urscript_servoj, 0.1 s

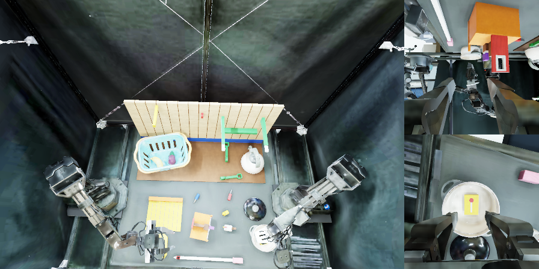R joints 37 -22 48 13 58 -70, -169 -307 99, -21 -4 -98, -20 98 0, 43. L joints -51 -8 41 -98 -48 69, -189 110 177, 6 -88 -46, 100 6 1, 44. Camera -216 12 1228, 44 -1 -90, 2 -100 2
servoj([0.6481, -0.3756, 0.8353, 0.2255, 1.0068, -1.2232]) # right
rq_move(82) # right
servoj([-0.8860, -0.1323, 0.7137, -1.7152, -0.8304, 1.2051]) # left
rq_move(80) # left

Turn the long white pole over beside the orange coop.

rq_move(79) # right
servoj([-0.9633, -0.1194, 0.7708, -1.7657, -0.8437, 1.1984]) # left
rq_move(78) # left
